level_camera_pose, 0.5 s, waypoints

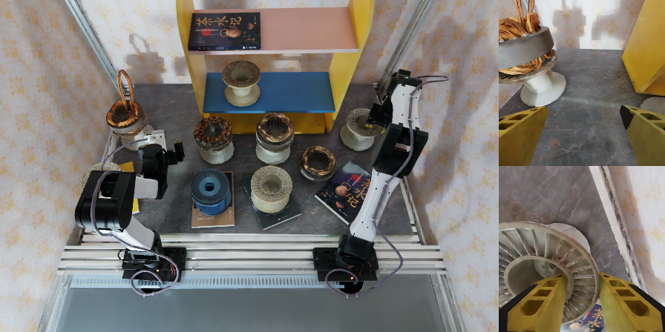R 463 857 632, 6 99 11, 88 0 -48, 37. L -327 860 568, -15 38 91, 99 1 15, 93. Camera 949, -1 87 48, 100 1 0
R616714408506599511588500452037 L418715392485538591599501515093

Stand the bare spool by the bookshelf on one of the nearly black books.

R615707408505599511588501453000
